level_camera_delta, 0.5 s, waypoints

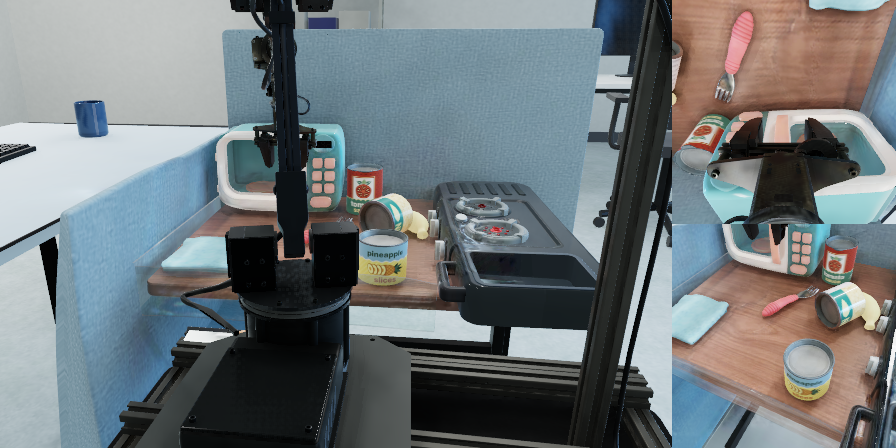R -82 193 855, 0 97 24, -99 -3 12, 44. Camera 302, 0 34 94, 100 0 0

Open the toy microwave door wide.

R503498519502500498499
